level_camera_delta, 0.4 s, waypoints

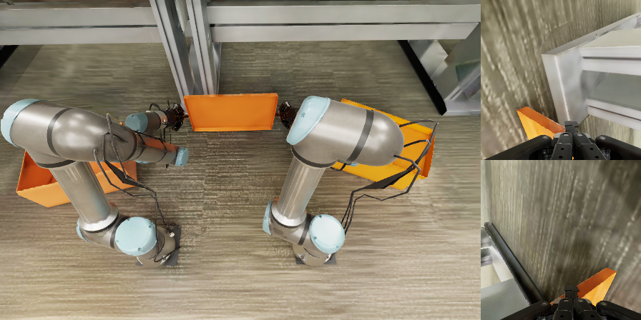R 170 859 765, -46 62 63, 21 77 -61, 0. L -272 860 758, 39 63 67, 19 -77 61, 0. Camera 998, -1 86 51, 100 1 0

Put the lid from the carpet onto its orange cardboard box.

R498505469522499501499 L503503470522501500499
